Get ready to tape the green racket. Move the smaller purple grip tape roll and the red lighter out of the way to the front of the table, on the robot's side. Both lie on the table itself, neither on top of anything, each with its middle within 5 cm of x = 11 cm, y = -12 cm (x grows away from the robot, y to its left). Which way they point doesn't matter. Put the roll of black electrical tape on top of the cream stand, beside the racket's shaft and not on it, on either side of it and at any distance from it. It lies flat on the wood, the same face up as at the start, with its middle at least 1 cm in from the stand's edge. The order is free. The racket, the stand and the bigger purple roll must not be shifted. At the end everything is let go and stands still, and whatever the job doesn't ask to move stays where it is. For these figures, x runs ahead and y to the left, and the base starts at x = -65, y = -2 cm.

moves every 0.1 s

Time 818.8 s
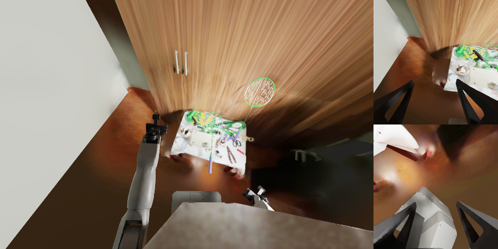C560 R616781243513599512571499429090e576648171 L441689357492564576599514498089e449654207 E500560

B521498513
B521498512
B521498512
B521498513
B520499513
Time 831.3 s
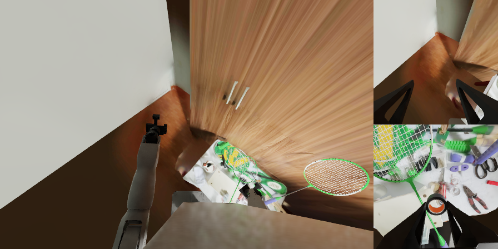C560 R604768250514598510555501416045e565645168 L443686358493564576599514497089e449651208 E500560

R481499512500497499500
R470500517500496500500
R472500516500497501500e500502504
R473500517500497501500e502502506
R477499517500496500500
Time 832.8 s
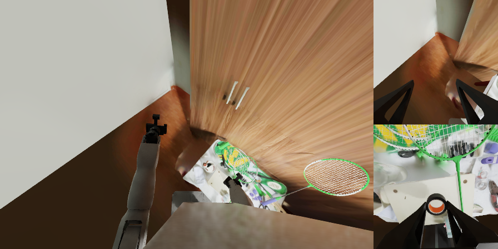C560 R577771265513598512566500424045e563647176 L443686358493564576599514497089e449651208 E500560

R501508502
R505507502
R503507502
R500505502
R500502502
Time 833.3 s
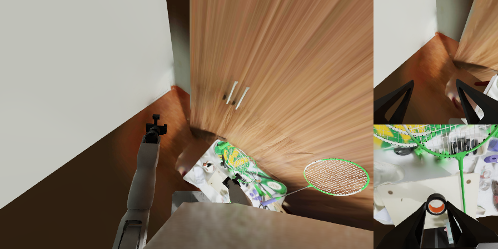C560 R577774265514598511565499424045e565648179 L443686358493564576599514497089e449651208 E500560

hold
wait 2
R500503501
R500506501
R501507500
R501508500
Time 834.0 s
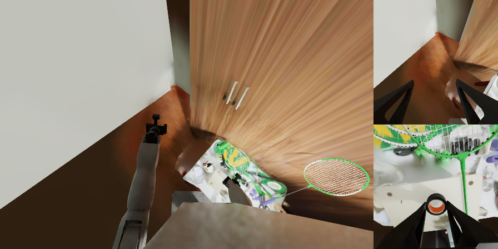C560 R577776266514598511565500424045e565648180 L443686358493564576599514497089e449651208 E500560

R501508500
R501507500e508502506
R501504500e508501503
R502502500
R501502499
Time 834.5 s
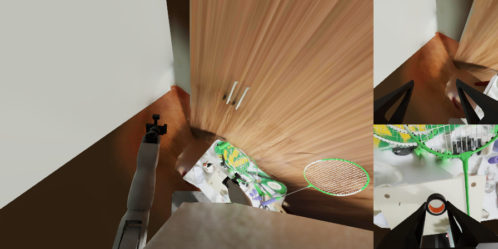C560 R578778266514598512566499425045e567649182 L443686358493564576599514497089e449651208 E500560

R501502499
R501502498
R500502498
R500502499
R500502498
R501502498499500501540
R500502498499500501540
R500501499500500500535
R500500500500500500515
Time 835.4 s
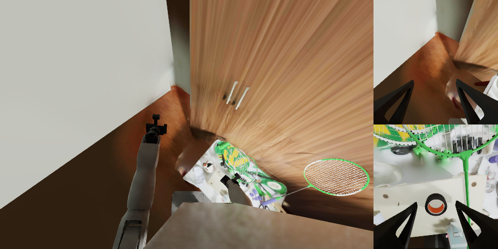C560 R578778266514598511565500424087e567649182 L443686358493564576599514497089e449651208 E500560

R500500500500500500505
hold
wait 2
R500490499
R500479499
R515473494
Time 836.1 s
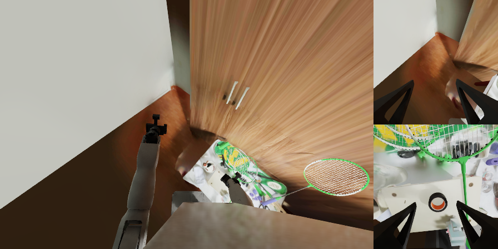C560 R578773268513598513566501425089e567648179 L443686358493564576599514497089e449651208 E500560

R529476484501500499500
R540488478501501497500
R543499476500501497500
R538504479500501498500
R522502489
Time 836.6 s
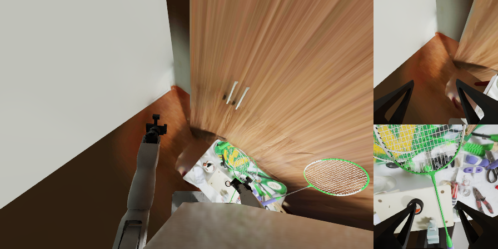C560 R595769259517598513565499424089e574645170 L443686358493564576599514497089e449651208 E500560

R522501490501500498500
R527501488
R534502485502501498500
R528502486
R528502486
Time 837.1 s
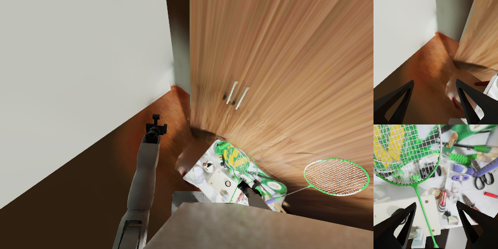C560 R608769254520597515564499423089e580643167 L443686358493564576599514497089e449651208 E500560

R529502487501500498500
R533502485
R525501489
R528503486500501497500
R529504487502501498500
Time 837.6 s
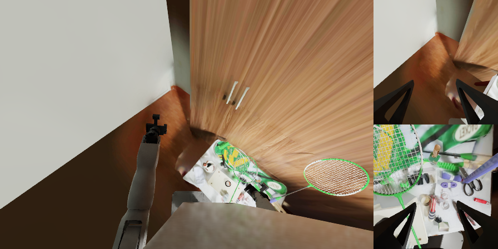C560 R620770250522596518563500423089e586642165 L443686358493564576599514497089e449651208 E500560

R532506485502501498500
R524505486
R524512488
R521521491501500499500
R519522492
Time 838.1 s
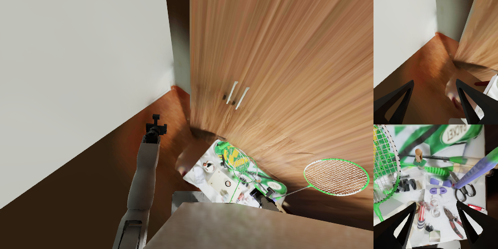C560 R631776242524595518562500422089e590641167 L443686358493564576599514497089e449651208 E500560

R511523497
R505522501
R500520506
R500517505
R500514503
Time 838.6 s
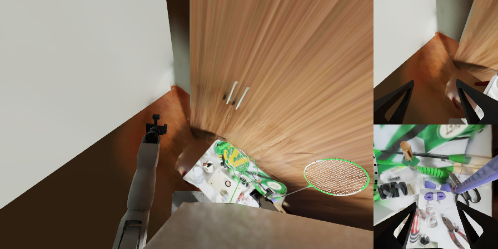C560 R634785242524595519562499422089e591644176 L443686358493564576599514497089e449651208 E500560

R499512502
R499510501
R498509501
R498508502
R499508502
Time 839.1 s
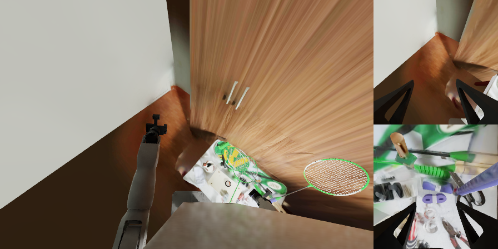C560 R634790242524595518562499422089e591646181 L443686358493564576599514497089e449651208 E500560

R498508502
R499505502
R498502502
R498500502
R498500501
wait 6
R500505502
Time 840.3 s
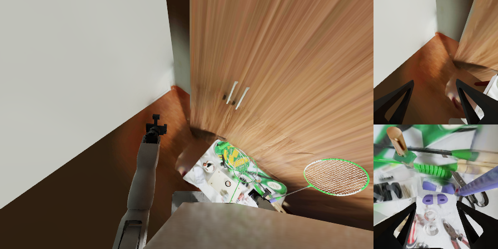C560 R634792242524595519562499422089e591647184 L443686358493564576599514497089e449651208 E500560

R500510504500498500500
R499513505
R500511506
R502506505
R501505503
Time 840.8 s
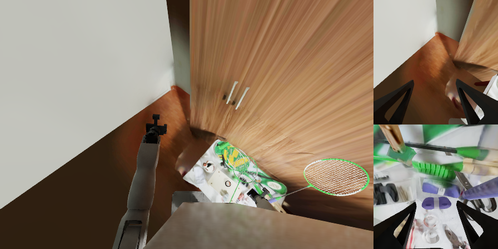C560 R634796243524595519564499423089e590648191 L443686358493564576599514497089e449651208 E500560

R500507501
R500508499
R499507502
R499507503
R499505504
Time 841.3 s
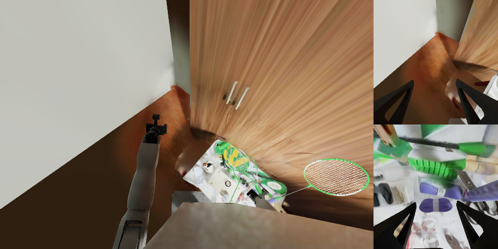C560 R634799242524595519564499423089e590649197 L443686358493564576599514497089e449651208 E500560

R499502503
hold
hold
hold
R500501501500500500495
R500501500500500500495
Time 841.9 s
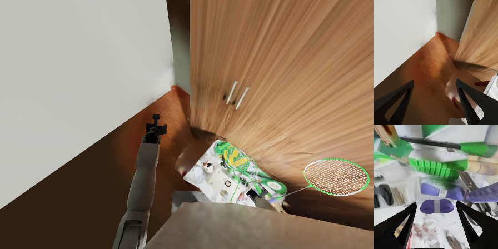C560 R634800243524595519564499423086e590649198 L443686358493564576599514497089e449651208 E500560

R500500501500500500490
R500500501500500500490
R500500499500500500490
R500501499500500500490
R500501500500500500490
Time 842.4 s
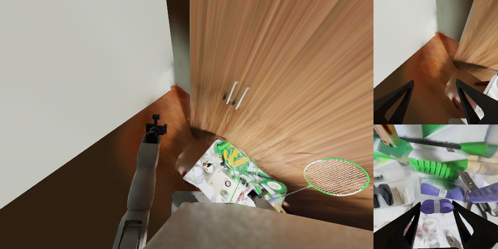C560 R634800243524595519564499423066e590649198 L443686358493564576599514497089e449651208 E500560

R500500501500500500490
R500500501500500500490
R500500500500500500490
R500500499500500500490
R500500499500500500495
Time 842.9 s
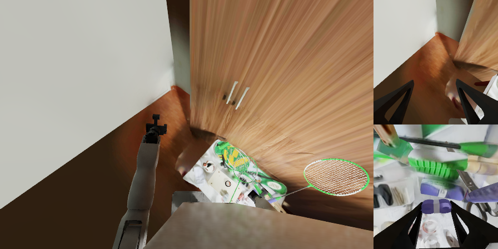C560 R634800243524595519564499423059e590649198 L443686358493564576599514497089e449651208 E500560

R500500500500500500495
R500494500500500500495
R500487500500500500505
R500477497
R501481491
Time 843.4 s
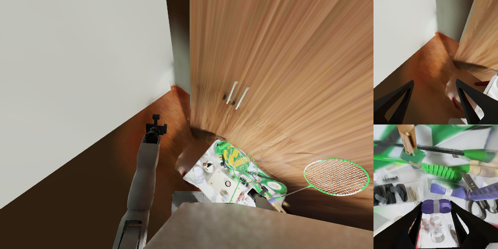C560 R631794246523595521564501424059e590648189 L443686358493564576599514497089e449651208 E500560

R502473488
R491478480
R479481481501497500500
R472490472500497500500
R467497466499497500500
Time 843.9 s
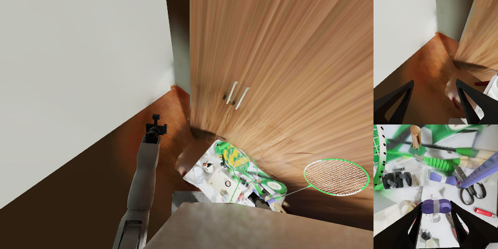C560 R625785239524595521566500425059e589643171 L443686358493564576599514497089e449651208 E500560

R466500468499497501500
R469501471499497501500
R481499482
R481499482500498499500
R477499480500497499500
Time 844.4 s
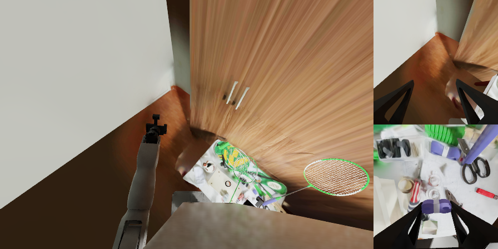C560 R612785228522595522570500428059e583640162 L443686358493564576599514497089e449651208 E500560

R472499475500497500500
R477501477
R477502476499498500500
R477500477500497499500
R474499474500497499500
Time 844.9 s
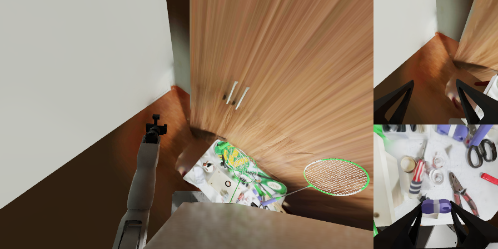C560 R600785218521595523573500432059e579638155 L443686358493564576599514497089e449651208 E500560

R480500481
R480501480499498501500
R483501483
R486500484500498499500
R488500487
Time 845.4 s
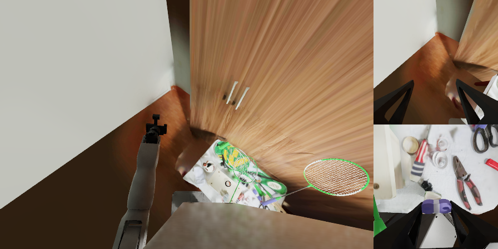C560 R591785211520595524576500435059e576636151 L443686358493564576599514497089e449651208 E500560

R487501487
R492504491
R497507496
R500508498500499500500
R500508500
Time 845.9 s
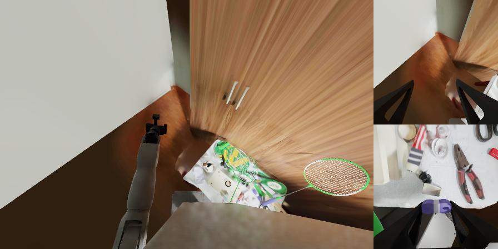C560 R588788206520595522576499435059e574636151 L443686358493564576599514497089e449651208 E500560

R499507502
R499507502
R499505502
R499503501
hold
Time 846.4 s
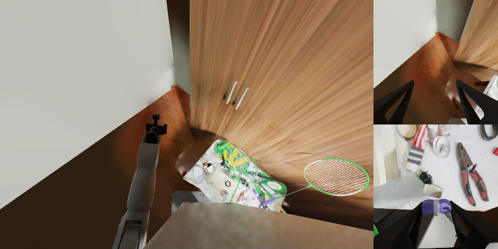C560 R587790207520595523576499435059e574637153 L443686358493564576599514497089e449651208 E500560

hold
hold
R498504498
R496508494
R495511494
R495512496
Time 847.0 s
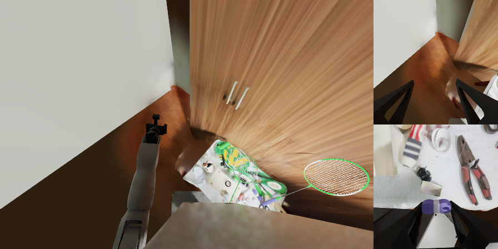C560 R586793205520595523576499435059e573638155 L443686358493564576599514497089e449651208 E500560

R498511500
R500510503
R500506503
R500506502
R499507501
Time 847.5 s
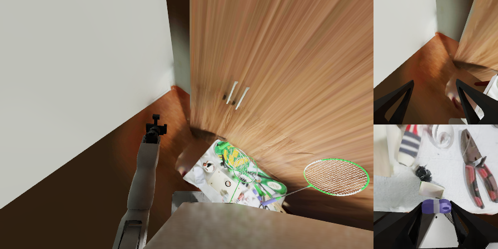C560 R586797205520595523576499435059e572641160 L443686358493564576599514497089e449651208 E500560

R499507499
R499507502
R499507501
R500506501
R500503501
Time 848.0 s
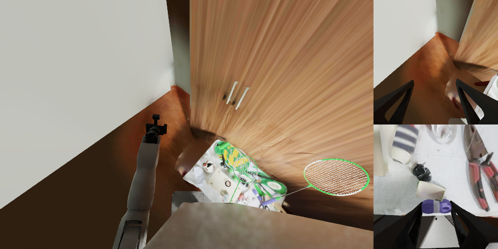C560 R586800205520595523576499435059e571643164 L443686358493564576599514497089e449651208 E500560

hold
hold
hold
R499500500500500500523
R499500500500500500523
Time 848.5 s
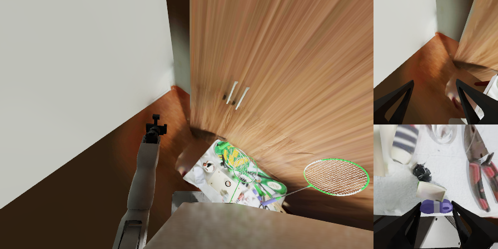C560 R586800205520595523576499435072e571643164 L443686358493564576599514497089e449651208 E500560

R500501500500500500515
hold
hold
hold
hold
R500492501
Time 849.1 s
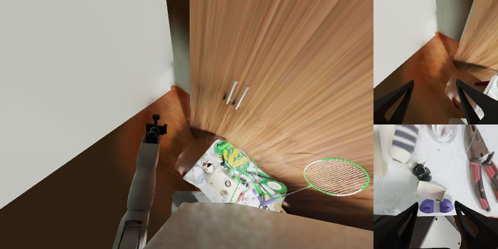C560 R586800205520595523576500435080e571642163 L443686358493564576599514497089e449651208 E500560

R500483501
R504470499500499500500
R510463490498497500500
R522474484495490500500
R531488485492485499500
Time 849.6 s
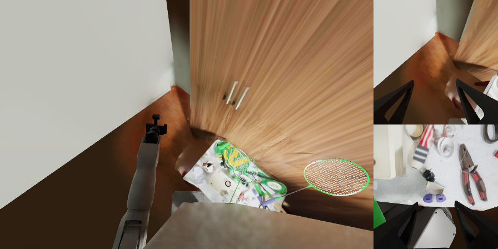C560 R587787205517596523582500442080e577635150 L443686358493564576599514497089e449651208 E500560

R540497491492483498500
R542497500494482499500
R541498501493482499500
R540499498493482499500
R539499498493482500500
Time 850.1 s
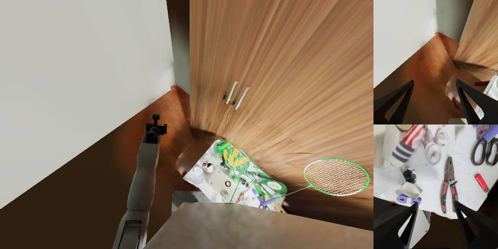C560 R604786203512598515595494470080e595633153 L443686358493564576599514497089e449651208 E500560

R538499497493482500500
R541498497493482499500
R542498499493483498500
R541498499493483499500
R540498499493482499500
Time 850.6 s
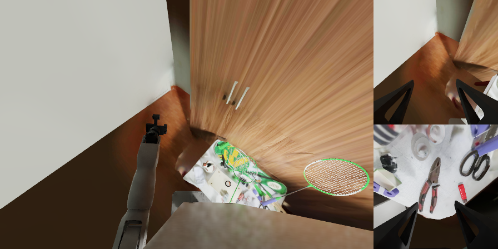C560 R620786201507600507600493501080e610630159 L443686358493564576599514497089e449651208 E500560

R541498498493482499500
R542498498493483498500
R540498500494484498500
R534499501495486499500
R526499501496490499500
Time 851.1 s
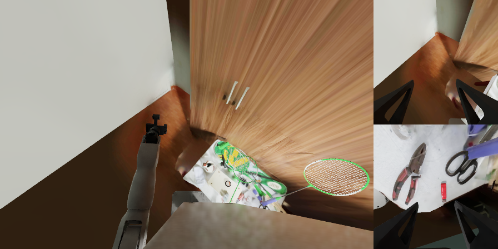C560 R636786199507600498595494529080e621628167 L443686358493564576599514497089e449651208 E500560

R520503501497493499500
R514507500498495500500
R508509501498496500500
R505508502
R501508502
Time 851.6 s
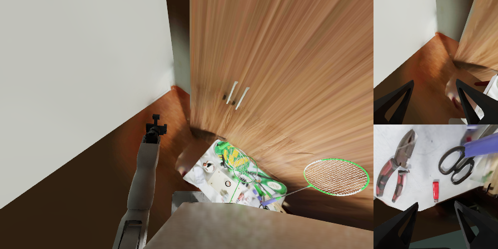C560 R642788199508600495593494536080e621630172 L443686358493564576599514497089e449651208 E500560

R499508501
R498509499
R499509500
R499506501
R499502501
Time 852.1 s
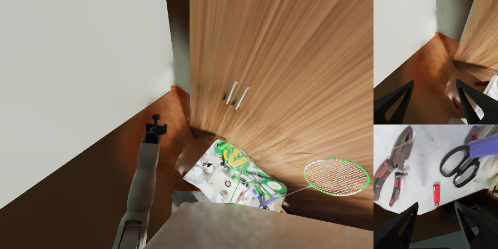C560 R641792199508600495593494536080e618634176 L443686358493564576599514497089e449651208 E500560

hold
hold
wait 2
R502504499500501500495
R504508500500501500495
R503510500500500500490
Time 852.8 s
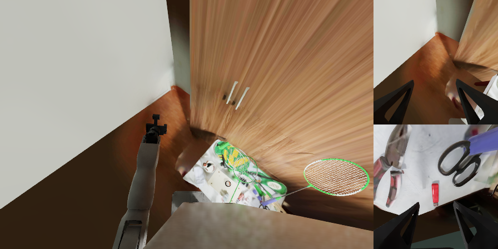C560 R643793197508600495593494536074e617635177 L443686358493564576599514497089e449651208 E500560

R499511503500500500490
R498511503500500500490
R496510504501500501490
R497507503501500501490
R499506501500500500490
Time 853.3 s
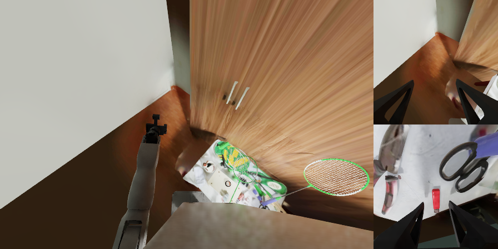C560 R642797198508600496593494536053e612639183 L443686358493564576599514497089e449651208 E500560

R500507500500500500490
R499505502500500500490
R497506503500501500493
R497506503
R498505502
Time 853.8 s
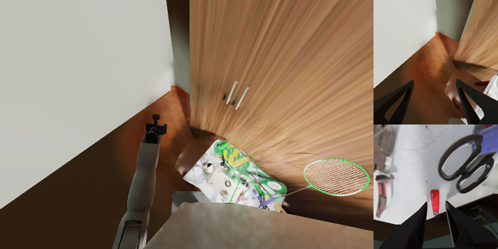C560 R643800198508600495593494535040e608642187 L443686358493564576599514497089e449651208 E500560

R497503502
hold
hold
hold
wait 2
R500500501500499500494
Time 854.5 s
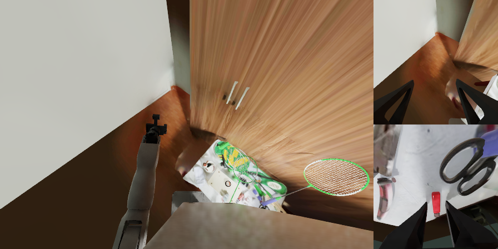C560 R642800198508600495593494535039e608642188 L443686358493564576599514497089e449651208 E500560

R500500501500499500494
R500500500500500500488
R501500500500500500488
R501500500500500500488
R500500500500500500488
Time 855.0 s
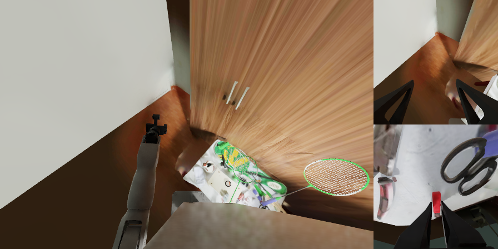C560 R642800198508600495593494536018e607642188 L443686358493564576599514497089e449651208 E500560

R500500501500500500489
R501500500500500500490
R500500499500500500494
R500500499500500500494
R500495499500500500494
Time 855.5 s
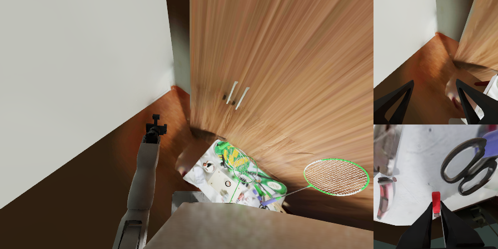C560 R642800199508600495593495536017e608642187 L443686358493564576599514497089e449651208 E500560

R500489501500500500504
R500480498
R505481492
R505474489
R496478492499508499500
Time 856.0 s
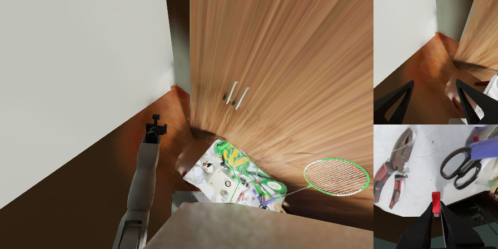C560 R640791200507600495594495534017e617634176 L443686358493564576599514497089e449651208 E500560

R482482498500514501500
R476492495499518501500
R468498496500519502500
R463501497500520502500
R463501496500520502500
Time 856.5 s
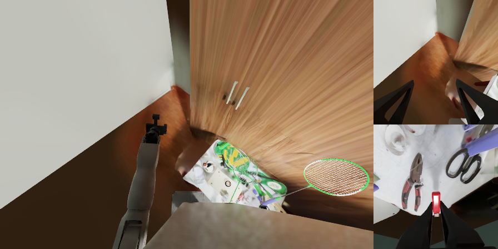C560 R630788201504600494600496503017e615632167 L443686358493564576599514497089e449651208 E500560

R465500495499519502500
R467500495499519501500
R467500497500520501500
R465500497500520502500
R463501496499520503500
